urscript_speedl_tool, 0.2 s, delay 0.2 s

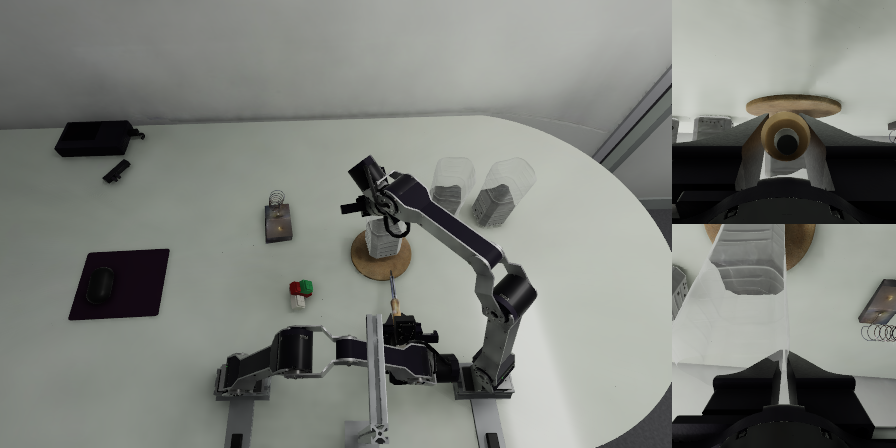R 69 753 504, -10 84 53, -98 0 -20, 2. L 134 923 273, -1 61 79, -100 1 -3, 24. Camera 989, -2 86 51, 100 2 0

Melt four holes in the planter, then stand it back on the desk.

speedl(in_tool([-0.096, -0.063, 0.082, -0.25, -0.02, -0.34]), a=5) # right
rq_move(255) # right
speedl(in_tool([0.000, 0.000, 0.000, 0.00, 0.00, 0.00]), a=5) # left
rq_move(255) # left
